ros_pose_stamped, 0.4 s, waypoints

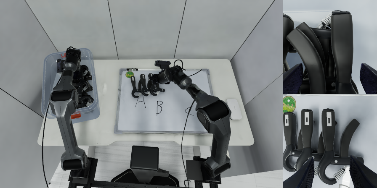R 447 -63 128, 37 27 -89, 15 -96 -23, 47. L 509 429 111, 19 32 -93, 96 15 25, 74. Camera -89 6 961, 47 2 -88, 3 -100 -1
right_pose: {position: {x: 0.4468, y: -0.0627, z: 0.1280}, orientation: {x: -0.971, y: -0.053, z: -0.195, w: 0.127}}
right_gripper: {position: 0.0467}
left_pose: {position: {x: 0.5093, y: 0.4288, z: 0.1114}, orientation: {x: -0.624, y: -0.758, z: -0.189, w: 0.031}}
left_gripper: {position: 0.0743}

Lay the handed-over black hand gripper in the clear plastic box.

right_pose: {position: {x: 0.5058, y: -0.0364, z: 0.0781}, orientation: {x: -0.970, y: -0.049, z: -0.201, w: 0.127}}
left_pose: {position: {x: 0.5078, y: 0.4230, z: 0.1201}, orientation: {x: -0.624, y: -0.759, z: -0.183, w: 0.033}}
left_gripper: {position: 0.0757}
